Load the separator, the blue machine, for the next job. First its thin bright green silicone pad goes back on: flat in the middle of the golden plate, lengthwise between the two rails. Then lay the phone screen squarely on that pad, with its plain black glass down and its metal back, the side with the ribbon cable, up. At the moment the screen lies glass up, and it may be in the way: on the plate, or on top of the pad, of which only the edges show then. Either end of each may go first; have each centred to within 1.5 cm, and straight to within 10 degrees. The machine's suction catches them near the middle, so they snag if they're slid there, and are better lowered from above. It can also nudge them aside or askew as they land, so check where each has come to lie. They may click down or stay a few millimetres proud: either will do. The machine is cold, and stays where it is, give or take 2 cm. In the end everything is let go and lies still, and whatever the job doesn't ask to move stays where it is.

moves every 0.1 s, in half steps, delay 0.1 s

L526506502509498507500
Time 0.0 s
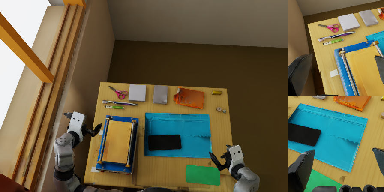C565 R581729292469563571594507534082e585721228 L449710319538561570590495456082e434704255

L553514503517498513500
L597516501529506530500
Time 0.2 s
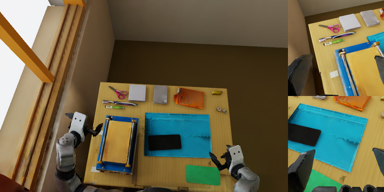C565 R581729292469563571594507534082e585721228 L451711319536560572590497457082e434706256

L620514499538514541500
L650512495545530550500
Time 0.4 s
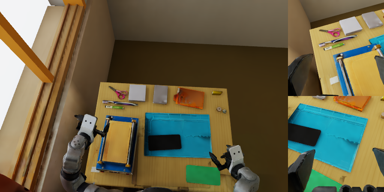C565 R581729292469563571594507534082e585721228 L459713320531556577590510457082e437711259

L656516490547538554500
L653514484555544557500e521504530
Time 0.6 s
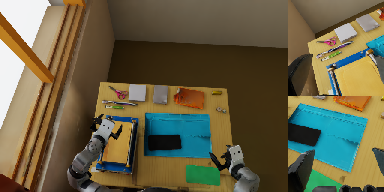C565 R581729292469563571594507534082e585721228 L472714320531549581582529451082e440715262

L655512482559550557500e517488531
L654508476565556554500
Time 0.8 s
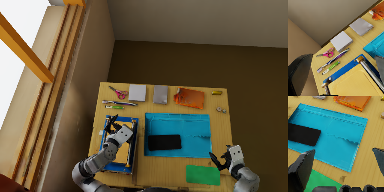C565 R581729292469563571594507534082e585721228 L486715319534542584568551447082e442715266

L660506468567562550500
L654514454569566550500
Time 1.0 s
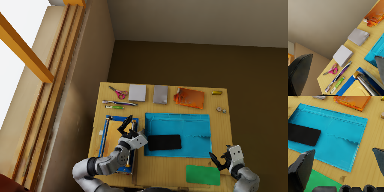C565 R581729292469563571594507534082e585721228 L499715317543531585549571449082e444713269

L650518446571568548500
L645530433573574548500
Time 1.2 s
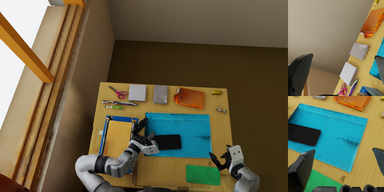C565 R581729292469563571594507534082e585721228 L513715314555521581527587459082e448709275

L640538427573576548500
L629548418573578550500
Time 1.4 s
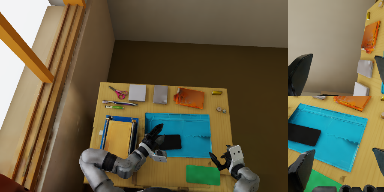C565 R581729292469563571594507534082e585721228 L526716308570513570507597476082e453705280

L623554413573580550500
L607564412575582549500
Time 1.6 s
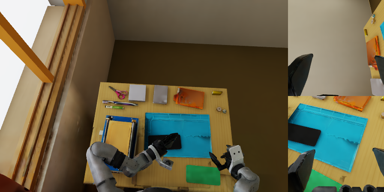C565 R581729292469563571594507534082e585721228 L538719301584510553489599498082e461701285

L600570411575584551500
L587578418575582553500
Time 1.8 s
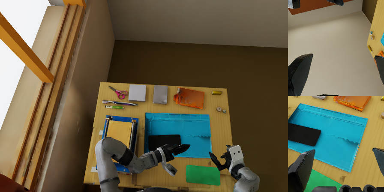C565 R581729292469563571594507534082e585721228 L549724292594514533478594525082e471696288

L577584421573582556500
L562590434573578558500
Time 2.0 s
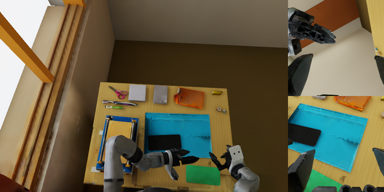C565 R581729292469563571594507534082e585721228 L557731283596524511474582551082e481691288

L555592443576576559500
L545590460574568562500
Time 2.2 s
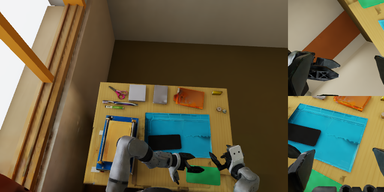C565 R581729292469563571594507534082e585721228 L563739276591540493477564574082e493687285

L538588473574562562500
L527578492567552556500e584502432
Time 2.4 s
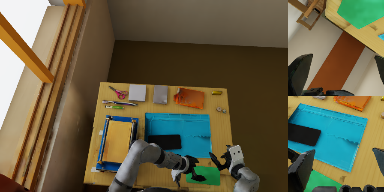C565 R581729292469563571594507534082e585721228 L567747269579559484487542590082e503685279

L522566504563544551500e572518431
L519546514554532539500
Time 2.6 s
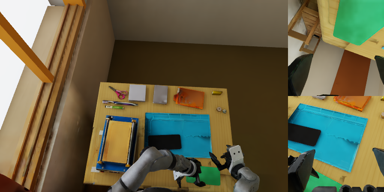C565 R581729292469563571594507534082e585721228 L569755266564575484498523597082e511685273

L518532516545524530500
L512512525528510516500
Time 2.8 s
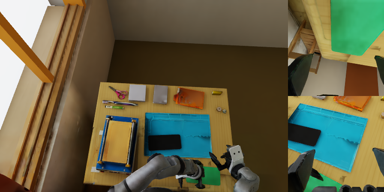C565 R581729292469563571594507534082e585721228 L570760265553584488507509599082e516687267

L506500528517502507500
L504494524510500499500
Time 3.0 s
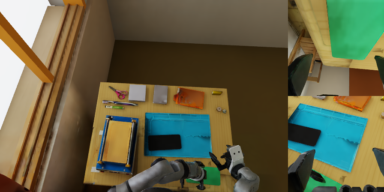C565 R581729292469563571594507534082e585721228 L571762265548587491511504599082e518689264

L504496518508500499500
L503496516506500499500
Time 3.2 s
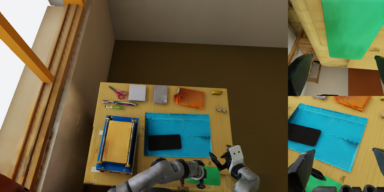C565 R581729292469563571594507534082e585721228 L571762266548587492510503599082e518689264

L503496516506500499500
L503498512
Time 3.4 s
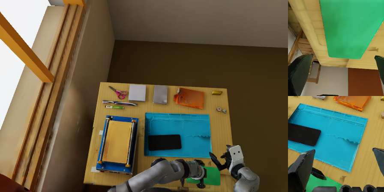C565 R581729292469563571594507534082e585721228 L571762266548587493510502599082e518689264

L501498508
L500498504
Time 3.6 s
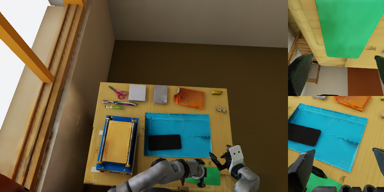C565 R581729292469563571594507534082e585721228 L571761267548587494510501599082e518689264

hold
hold
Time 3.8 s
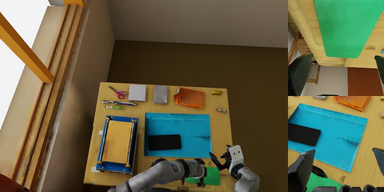C565 R581729292469563571594507534082e585721228 L571761267548587495511500599082e518688264

hold
L502516500506500499500
L504532498512500499500
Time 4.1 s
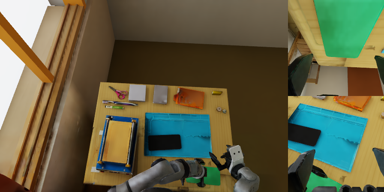C565 R581729292469563571594507534082e585721228 L571762267548587495511500599082e519689264

L508544497518498496500
L510544501522498494500
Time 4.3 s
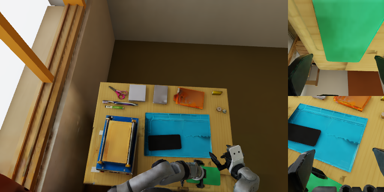C565 R581729292469563571594507534082e585721228 L571765266548588498511496599082e519691263

L508534503516498497500
L507522505508498497500
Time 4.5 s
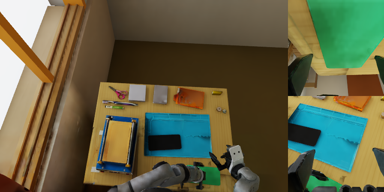C565 R581729292469563571594507534082e585721228 L572769266549587503511491599082e520694262

L505514508e491524515
L500514504e489524517
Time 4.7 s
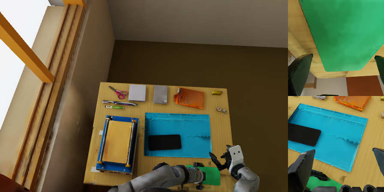C565 R581729292469563571594507534082e585721228 L573771267550586504510489599082e520697262

L498510502
L496508500504504504500
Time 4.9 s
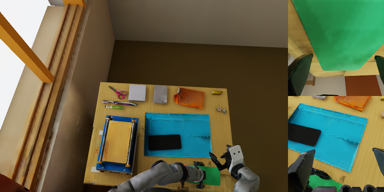C565 R581729292469563571594507534082e585721228 L574771267552585504509490599082e519698264

L494510505
L493508509
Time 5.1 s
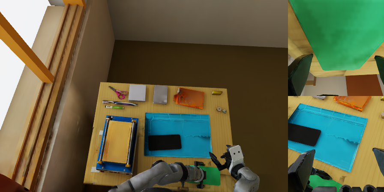C565 R581729292469563571594507534082e585721228 L574771267552585504510490599082e519699264

L495508512
L493508515
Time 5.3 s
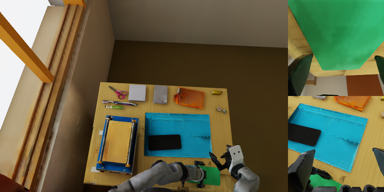C565 R581729292469563571594507534082e585721228 L574771268552585503510491599082e519699264

L494508519e491516511
L493508517503498506500e491516513
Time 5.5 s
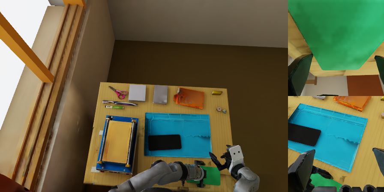C565 R581729292469563571594507534082e585721228 L574771268552585501511492599082e518700264

L491508515499498506500
L491506515497498506500
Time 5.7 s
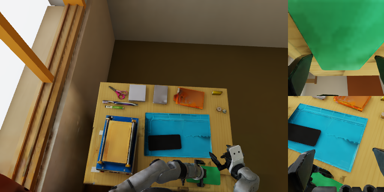C565 R581729292469563571594507534082e585721228 L574771268552585500511494599082e517702265

L491508511495498507500
L493508509494498505500
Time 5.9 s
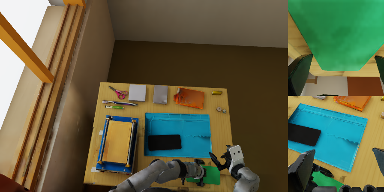C565 R581729292469563571594507534082e585721228 L574771269552586498511496599082e517702266

L492506503
L493506495
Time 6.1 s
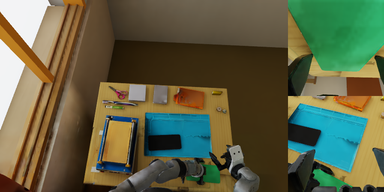C565 R581729292469563571594507534082e585721228 L574772270551586497510497599082e517703266

L493508493
L493508493
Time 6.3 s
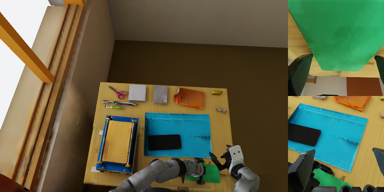C565 R581729292469563571594507534082e585721228 L574772271552586497510497599082e517703266

L493508493500500504493
L493508493498500504493
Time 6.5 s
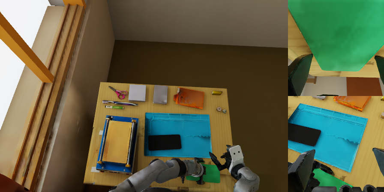C565 R581729292469563571594507534082e585721228 L574772271552586498510497599081e517703266

L493508493498500504495
L493506493498500504495
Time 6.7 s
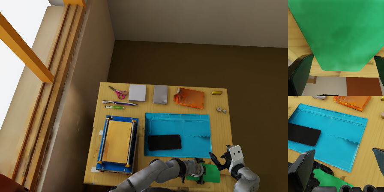C565 R581729292469563571594507534082e585721228 L574772271552586498510497599080e517703266

L493506493498500504495
L493506493498500504505
L493506493
L493506493
L493506493
L493506493
L493506495
L493506495
L493506493
L493506493
L495506494
L496504496
L494506497
L495506492
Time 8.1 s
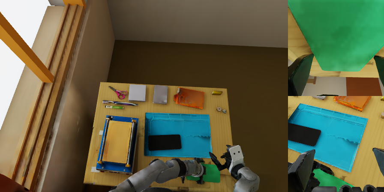C565 R581729292469563571594507534082e585721228 L574772271551586498510497599080e517703266

L492478497
L490450499
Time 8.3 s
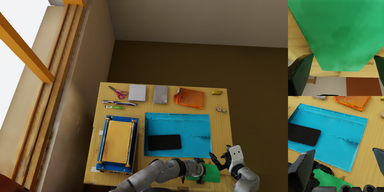C565 R581729292469563571594507534082e585721228 L574772271550586498510496599080e517702266

L468418505494484499500
L459396512491470489500
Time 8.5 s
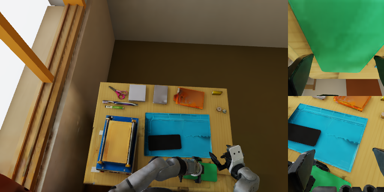C565 R581729292469563571594507534082e585721228 L570768273546589501509495599080e516696269

L431392510487458489500
L420398505487456487500
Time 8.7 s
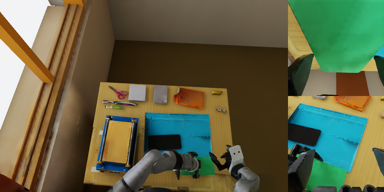C565 R581729292469563571594507534082e585721228 L563759278546588506496495600080e510686274

L409404514487450489500
L405408517489450489500
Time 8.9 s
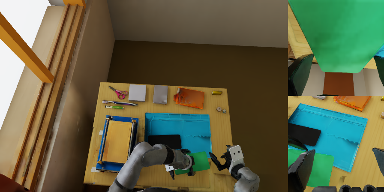C565 R581729292469563571594507534082e585721228 L554750281546588511480498598080e501677278

R479506508497484494500 L398418523493448489500e374446509
R459512514493468487500 L392428526495446488500e367460496
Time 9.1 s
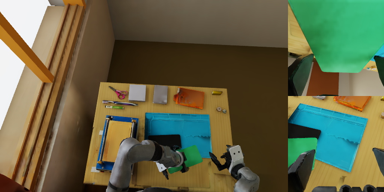C565 R581729292469563571594507535082e585721228 L544743284545588517464500593080e490671280

R426526525488444477500 L384444529497444488500
R404540531485428471500 L380458531497444490500
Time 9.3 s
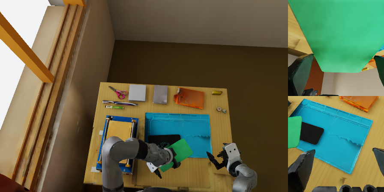C565 R577730294465566566589503545082e586719230 L533737288543587524447502585080e477668280

R389558534481416468500e519454573 L372476534499442494500
R388570532479412466500e508454594 L369488536502442496500
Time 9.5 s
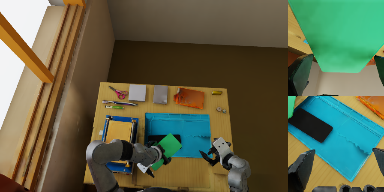C565 R568732298458572555577496564082e588716236 L520734292539587531432504574080e465667277

R390584528475414468500 L366498532502442498500
R396596525475418466500 L363502534504442500500
